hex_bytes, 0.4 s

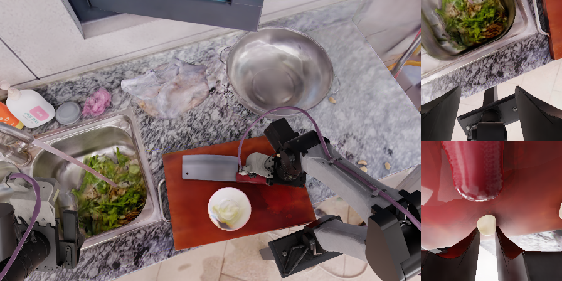R 237 817 218, 1 100 -1, 14 1 99, 17. L -285 587 49, 4 82 58, 100 1 -8, 64. Camera 859, 0 92 39, 100 0 0

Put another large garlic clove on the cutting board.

8008097FF7F97FE801FFF80080080080080080042D
